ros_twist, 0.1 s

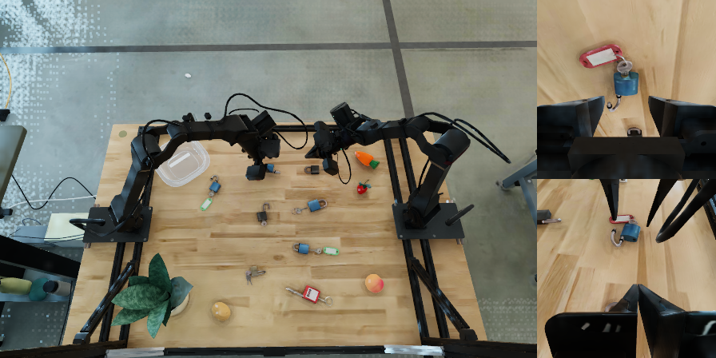R 222 -127 65, -8 77 -64, 99 11 0, 0. L 208 12 40, -6 -42 -91, 99 -17 1, 51. Camera -312 10 1037, 42 0 -91, -1 -100 -1

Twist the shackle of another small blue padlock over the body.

right_twist: {linear: {x: 0.000, y: 0.000, z: 0.000}, angular: {x: 0.00, y: 0.00, z: 0.00}}
right_gripper: {position: 0.000}
left_twist: {linear: {x: -0.001, y: -0.003, z: -0.065}, angular: {x: 0.00, y: 0.00, z: 0.00}}
left_gripper: {position: 0.052}
